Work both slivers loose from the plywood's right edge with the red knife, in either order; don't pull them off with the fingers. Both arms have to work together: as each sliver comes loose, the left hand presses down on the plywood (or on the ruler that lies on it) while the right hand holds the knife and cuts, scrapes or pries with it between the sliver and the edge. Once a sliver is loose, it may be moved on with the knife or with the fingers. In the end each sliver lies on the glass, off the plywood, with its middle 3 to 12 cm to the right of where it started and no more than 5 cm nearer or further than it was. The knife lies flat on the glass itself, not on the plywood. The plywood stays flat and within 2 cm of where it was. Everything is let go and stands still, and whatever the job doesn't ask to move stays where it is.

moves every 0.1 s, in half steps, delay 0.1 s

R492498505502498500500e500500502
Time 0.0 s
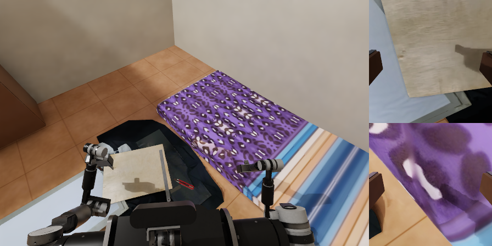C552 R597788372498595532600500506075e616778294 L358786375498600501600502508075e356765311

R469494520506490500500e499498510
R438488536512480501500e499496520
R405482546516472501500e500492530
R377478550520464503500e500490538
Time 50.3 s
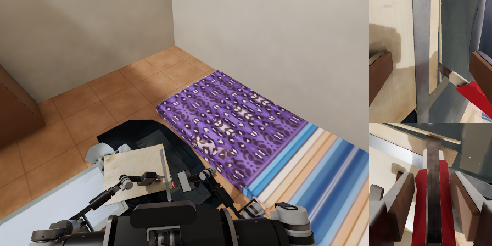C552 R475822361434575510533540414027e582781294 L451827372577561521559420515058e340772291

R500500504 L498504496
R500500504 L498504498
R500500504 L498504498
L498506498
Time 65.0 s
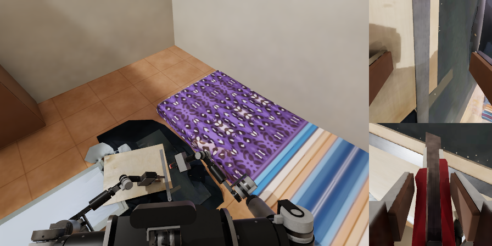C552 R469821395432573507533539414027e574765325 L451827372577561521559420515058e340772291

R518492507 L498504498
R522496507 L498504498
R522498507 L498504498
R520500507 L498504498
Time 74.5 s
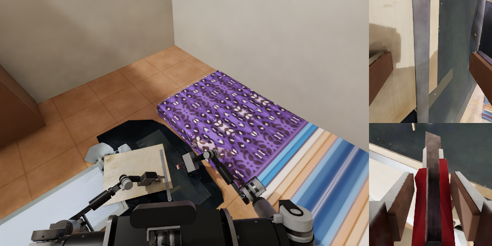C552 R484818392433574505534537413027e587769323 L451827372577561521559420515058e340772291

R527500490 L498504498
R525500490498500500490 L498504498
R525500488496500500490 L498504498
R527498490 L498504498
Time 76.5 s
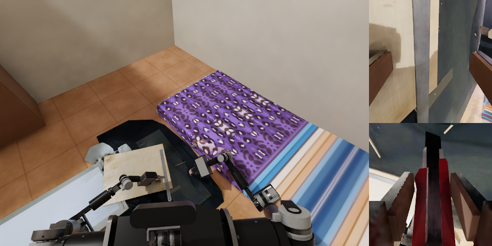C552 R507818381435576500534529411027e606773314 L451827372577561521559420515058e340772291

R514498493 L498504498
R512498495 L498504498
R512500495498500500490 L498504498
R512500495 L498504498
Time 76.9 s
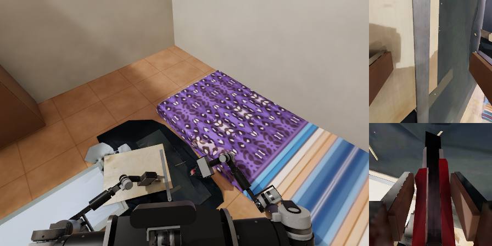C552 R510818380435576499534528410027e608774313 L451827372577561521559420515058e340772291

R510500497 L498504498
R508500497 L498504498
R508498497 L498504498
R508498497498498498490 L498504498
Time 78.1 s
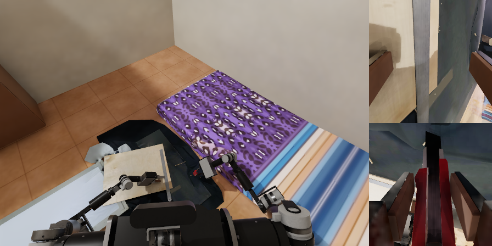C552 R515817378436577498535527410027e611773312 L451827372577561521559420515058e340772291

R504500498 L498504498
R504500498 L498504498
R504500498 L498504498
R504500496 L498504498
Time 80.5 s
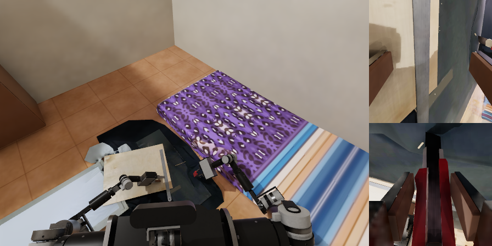C552 R515820377436577497535526410027e611774311 L451827372577561521559420515058e340772291

R500506500 L498504498
R492504498 L498504498
R486502495 L498504498
R484500493 L498504498
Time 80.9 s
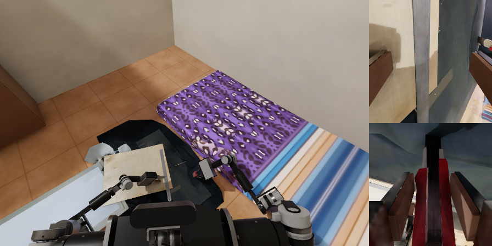C552 R514820377436577497535526410027e611774311 L451827372577561521559420515058e340772291

R484500493 L498504498
R490502495 L498504498
R490502495 L498504498
R488500495 L498504498
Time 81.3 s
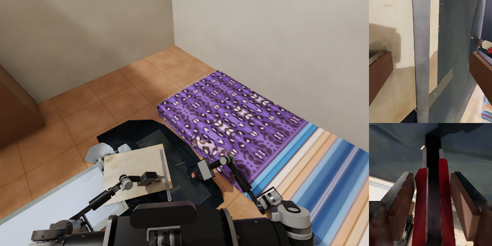C552 R511820376436577497535526410027e609775311 L451827372577561521559420515058e340772291

R490500495 L498504498
R490500495 L498504498
R490500495 L498504498
R490500497 L498504498
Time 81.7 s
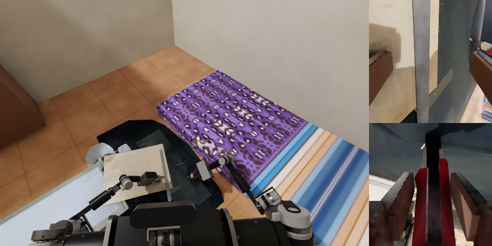C552 R509820375436577497535526410027e608775311 L451827372577561521559420515058e340772291

R492500498 L498504498
R494500498 L498504498
R494500498 L498504498
R494502498 L498504498
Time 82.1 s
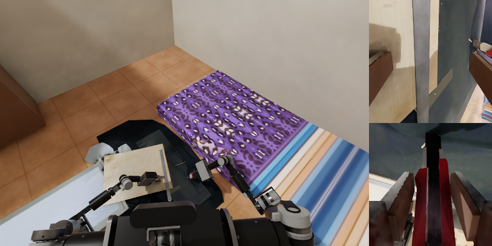C552 R508820374436577497535526410027e607775311 L451827372577561521559420515058e340772291

R494502498 L498504498
R494500498 L498504498
R496500498 L498504498
R498500498 L498504498
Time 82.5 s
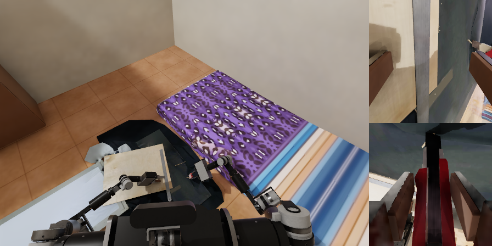C552 R507820374436577497535526410027e606775311 L451827372577561521559420515058e340772291

R496500498 L498504498
R494500498 L498504498
R496500498 L498504498
R496502498 L498504498
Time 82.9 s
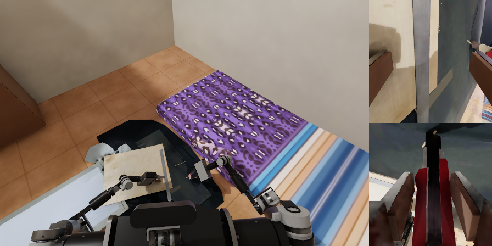C552 R506820374436577497535526410027e606775310 L451827372577561521559420515058e340772291

R496502498 L498504498
R496500498 L498504498
R494500498 L498504498
R496500498 L498504498
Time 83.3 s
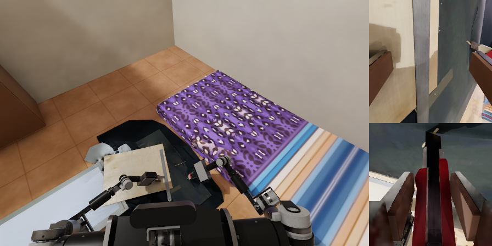C552 R505820373436577497535526410027e605775310 L451827372577561521559420515058e340772291

L498504498
L498504498
L500504498
L498504498
L498504498
L498504498
L498504498
L498504498
L498504498
L498504498
L498504498
L498504498
L498504498
R500488500 L498504498
R500478500 L498504498
R510486497504506500490 L498504498
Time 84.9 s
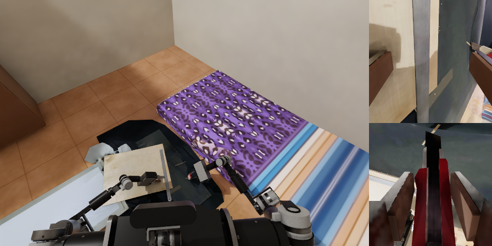C552 R505819373436577497535526410027e606775310 L451827372577561521559420515058e340772291

R522498493506512500490 L498504498
R527502490506514500490 L498504498
R527502490506514500490 L498504498
R519502491504510500490 L498504498
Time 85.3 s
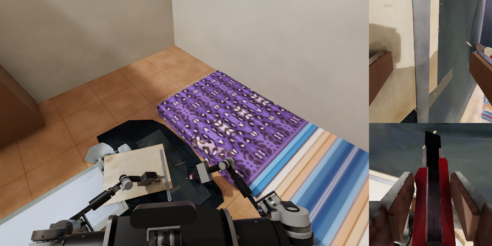C552 R509818371436577506527530408027e610777304 L451827372577561521559420515058e340772291

R519502491502510500490 L498504498
R523502489504512500490 L498504498
R525504490506512500490 L498504498
R527504490506514500490 L498504498
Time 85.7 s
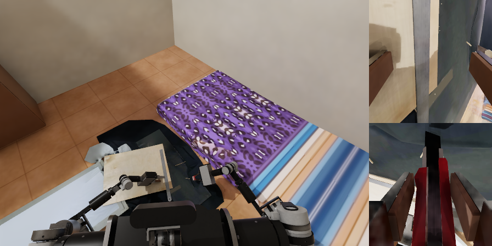C552 R513818370437576514519533407027e615779297 L451827372577561521559420515058e340772291

R519502491504510500490 L498504498
R519502491504508500490 L498504498
R523502491506512500490 L498504498
R527504488506514500490 L498504498
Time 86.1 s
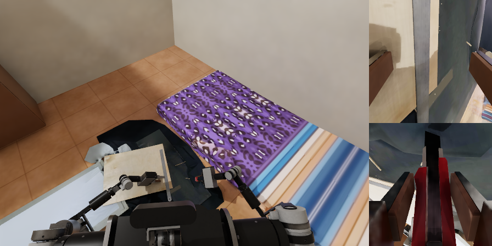C552 R518818368438575522511536408027e619780289 L451827372577561521559420515058e340772291

R527502488504514500490 L498504498
R519502491502508500490 L498504498
R516502493504508500490 L498504498
R518502493506510500490 L498504498
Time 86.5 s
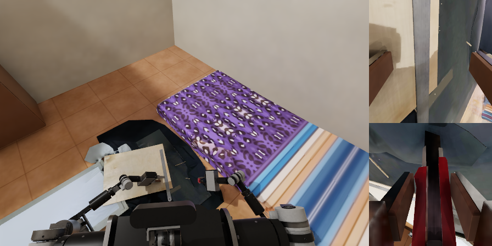C552 R523819366440574530503539408027e622780281 L451827372577561521559420515058e340772291

R519502491504510500490 L498504498
R517502491502508500490 L498504498
R516502493504508500490 L498504498
R514502495504508500490 L498504498
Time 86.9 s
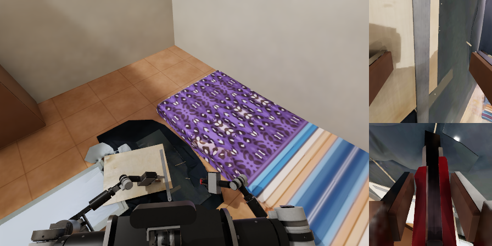C552 R526819365442573537496542410027e624780274 L451827372577561521559420515058e340772291

R510502495 L498504498
R510500495502504500490 L498504498
R510500495502506500490 L498504498
R510502495502506500490 L498504498
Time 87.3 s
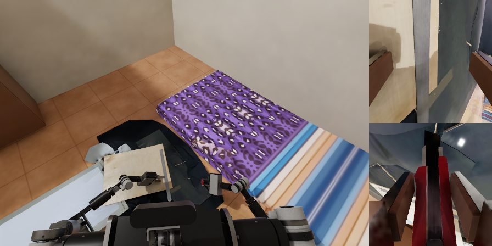C552 R529819363444572540492544411027e625780270 L451827372577561521559420515058e340772291

R508500497 L498504498
R508500497502504500490 L498504498
R506500498 L498504498
R506502496500504500490 L498504498
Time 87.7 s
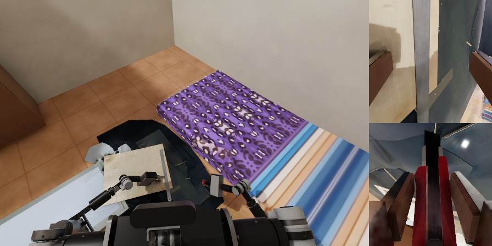C552 R531819363445571543489545412027e626780267 L451827372577561521559420515058e340772291

R506500498 L498504498
R504500498502502500490 L498504498
R504500498502504500490 L498504498
R504502496 L498504498
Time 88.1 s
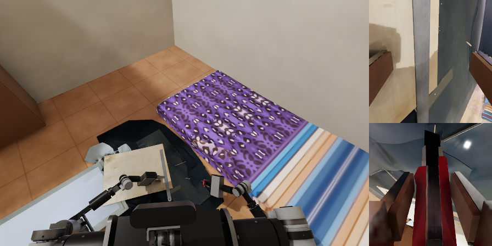C552 R532820362446571545487546412027e626780265 L451827372577561521559420515058e340772291

R504500498 L498504498
R506500498502502500490 L498504498
R504500498 L498504498
R504500498500502500490 L498504498
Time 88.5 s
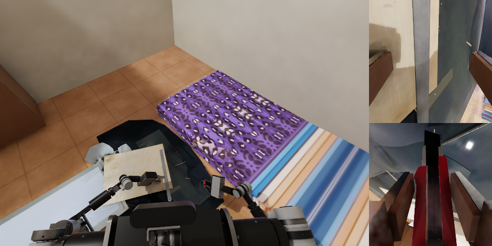C552 R533820362447571547486547413027e626780263 L451827372577561521559420515058e340772291

R504500500502504500490 L498504498
R504500498 L498504498
R504500496 L498504498
R504500498500502500490 L498504498
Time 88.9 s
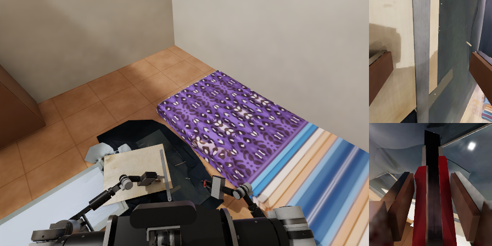C552 R534820362448570548484548413027e626780261 L451827372577561521559420515058e340772291

Re493502490 L498504498
L498504498
L498504498
L498504498
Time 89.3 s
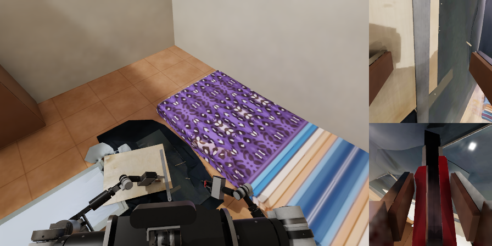C552 R534820361448570549483547414027e626780260 L451827372577561521559420515058e340772291

L498504498
L498504498
L498504498
L498504498
L498504498
L498504498
L498504498
L498504498
L498504498
R500506504498496504490 L498504498
R502512506496494506490 L498504498
R502512506 L498504498
R500510502 L498504498
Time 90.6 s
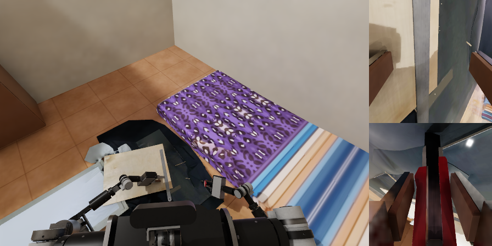C552 R534821362445570546484546412027e627779262 L451827372577561521559420515058e340772291

R492504501 L498504498
R484500503 L498504498
R480500505 L498504498
R478500505 L498504498
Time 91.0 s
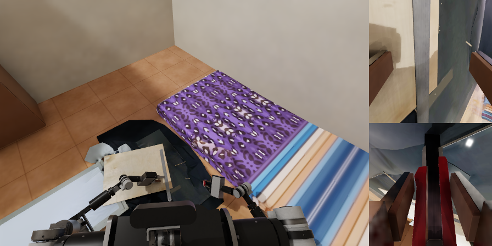C552 R532822363445570546485546412027e625780262 L451827372577561521559420515058e340772291

R478500503 L498504498
R480498503 L498504498
R488498503 L498504498
R490500503 L498504498
